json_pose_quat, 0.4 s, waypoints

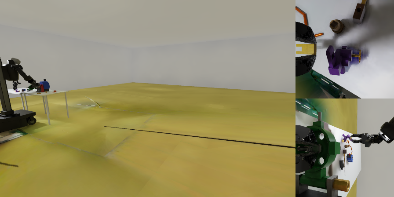R 316 -12 122, 5 97 -26, 100 -5 0, 14. L 256 584 36, -7 18 -98, -92 -38 0, 25. Camera -1644 -3842 562, 90 38 -21, 39 -92 0
{"right": {"position": [0.316, -0.012, 0.122], "rotation": [0.420, -0.576, -0.545, -0.441], "gripper": 0.014}, "left": {"position": [0.256, 0.584, 0.036], "rotation": [0.056, -0.828, 0.553, 0.082], "gripper": 0.025}}

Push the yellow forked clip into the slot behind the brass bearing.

{"right": {"gripper": 0.000}, "left": {"position": [0.256, 0.590, 0.038], "rotation": [0.061, -0.828, 0.550, 0.085], "gripper": 0.000}}
